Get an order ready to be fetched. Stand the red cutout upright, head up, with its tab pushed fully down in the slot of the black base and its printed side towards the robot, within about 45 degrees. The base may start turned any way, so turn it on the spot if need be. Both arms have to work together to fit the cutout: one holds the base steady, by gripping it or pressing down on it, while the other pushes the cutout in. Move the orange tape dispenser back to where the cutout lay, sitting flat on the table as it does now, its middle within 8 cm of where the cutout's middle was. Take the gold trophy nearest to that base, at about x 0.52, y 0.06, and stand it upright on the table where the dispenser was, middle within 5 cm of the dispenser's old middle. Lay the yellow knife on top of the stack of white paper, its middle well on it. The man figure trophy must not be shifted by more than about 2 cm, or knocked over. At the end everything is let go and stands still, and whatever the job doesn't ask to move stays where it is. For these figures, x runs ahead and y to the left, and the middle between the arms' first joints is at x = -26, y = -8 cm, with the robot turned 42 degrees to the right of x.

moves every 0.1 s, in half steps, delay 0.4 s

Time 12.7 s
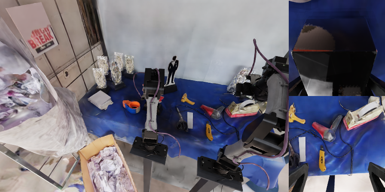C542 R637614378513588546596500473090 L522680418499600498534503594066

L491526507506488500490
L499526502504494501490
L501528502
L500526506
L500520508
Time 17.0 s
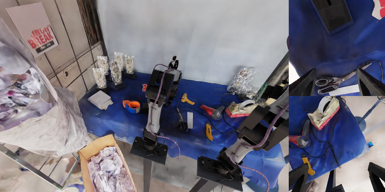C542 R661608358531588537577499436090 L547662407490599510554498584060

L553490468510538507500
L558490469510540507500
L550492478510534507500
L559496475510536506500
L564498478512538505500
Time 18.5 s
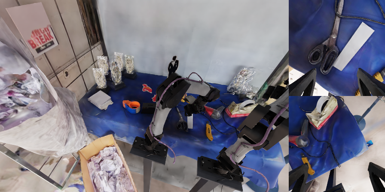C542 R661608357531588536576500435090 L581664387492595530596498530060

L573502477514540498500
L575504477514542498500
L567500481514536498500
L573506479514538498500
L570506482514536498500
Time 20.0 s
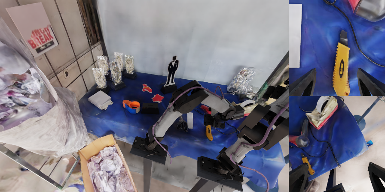C542 R661608357531588536576500435090 L609674375513590541597497475060

L502518499504506501500
L502512499502504501500
L502506499
L502504499
L502504499
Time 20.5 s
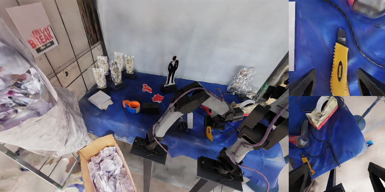C542 R661608357531588536576500435090 L610678375513590542597498474060

hold
hold
hold
hold
hold
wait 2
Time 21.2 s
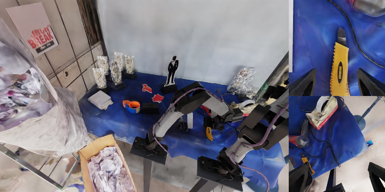C542 R661608357531588536576500435090 L610679375513590542596498473060

hold
L500502500
L501506498500502500500
L501512496
L500518494500504500500
L498518492
L496522495
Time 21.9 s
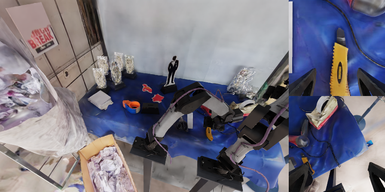C542 R661608357531588536576500435090 L610679375514590542596499472060

L497522497
L495520497
L495522497
L495522497
L496520499
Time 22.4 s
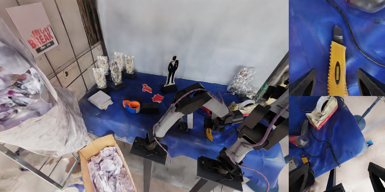C542 R661608357531588536576500435090 L611681374515589542595498470060

L494522500
L494522500
L494522500
L494522500
L496522499
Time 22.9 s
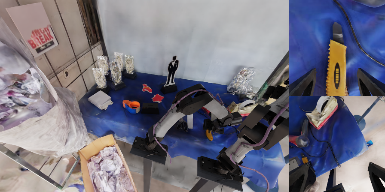C542 R661608357531588536576500435090 L611684374515589542595498470060

L496520499
L494522500
L494522500
L494520500
L494522500
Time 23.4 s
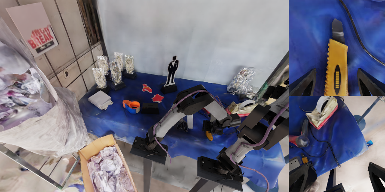C542 R661608357531588536576500435090 L611688374515589542595498470060

L491528498
L489530499
L500500500500500500500
hold
hold
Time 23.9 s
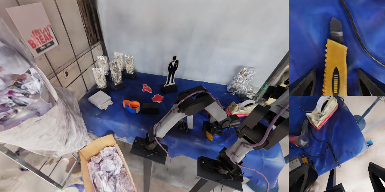C542 R661608357531588536576500435090 L611689374516589543595497470060

hold
L500500500500500500460
L500502500500500500460
L500502500498500501460
L500502500498500501467
L500502500500500500467
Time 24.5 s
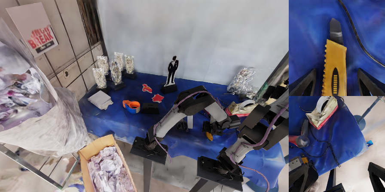C542 R661608357531588536576500435090 L612689374516588544595498470041

L500502500500500500467
L500482500
L500464500
L492422502500498500490
L487382506499494498490
L457358518501486496490
L431350530500476494490
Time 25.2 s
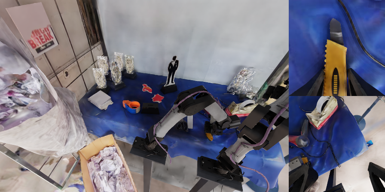C542 R661608357531588536576500435090 L611689374516588544595498470034

L408380534501474496490
L399414539500472500490
L396440536501472504490
L419464523499480504490
L422470524501482502490
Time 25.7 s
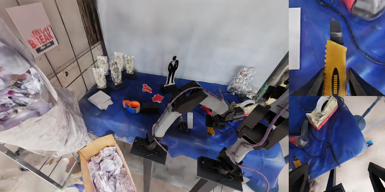C542 R661608357531588536576500435090 L606668376514588545597497475034

L416474528502482499490
L405472533501480498490
L425470527503484495490
L427472529503486495490
L425476527503486495490
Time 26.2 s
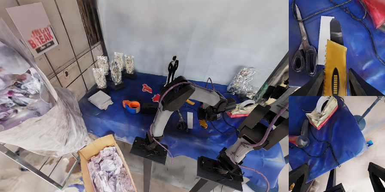C542 R661608357531588536576500435090 L591663381506589545599500486034

L410478534501484498490
L430478526503488495490
L430478524501490498490
L425484521501490498490
L410486527501488498490
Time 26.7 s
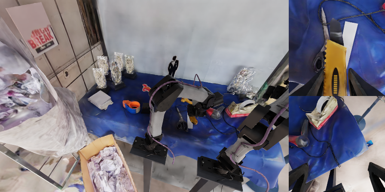C542 R661608357531588536576500435090 L575660387502589546600500497034

L429486520501490498490
L433486519501492496490
L431492521499492496490
L416494526499490496490
L436492518498494494490
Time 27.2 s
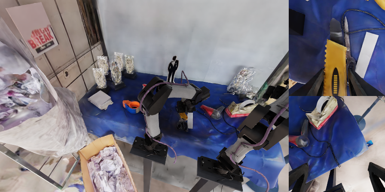C542 R661608357531588536576500435090 L560658392497588547600500506034

L442492516500496494490
L439494519500496494490
L424496526500492494490
L443494520502494493490
L448494521502496493490
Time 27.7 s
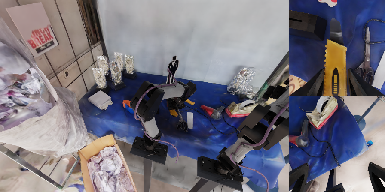C542 R661608357531588536576500435090 L547657397493588546599501513034

L444494522502498493490
L429494528502494491490
L446494522504496493490
L451492524506500492490
L447494527506500492490
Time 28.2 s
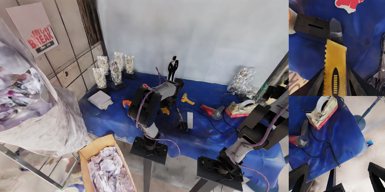C542 R661608357531588536576500435090 L532657401488589544598502522034

L433492534506494492490
L449490527508498492490
L454492530509500493490
L449492533509500493490
L432492540507494494490
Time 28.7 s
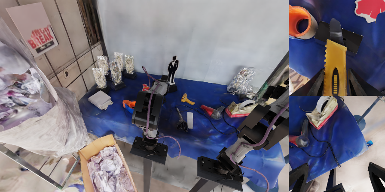C542 R661608357531588536576500435090 L516658406484590542595502531034

L448490536509498493490
L452482543511498495490
L446474551515498494490
L430474555515494496490
L445474549515496496490
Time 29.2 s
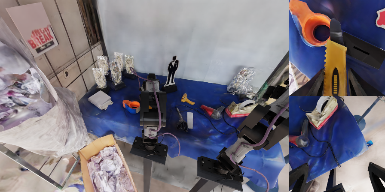C542 R661608357531588536576500435090 L502660408482591538592503538034

L447476548515498496490
L439474550515498496490
L422474555516494498490
L439474548516496498490
L441474548516496500490
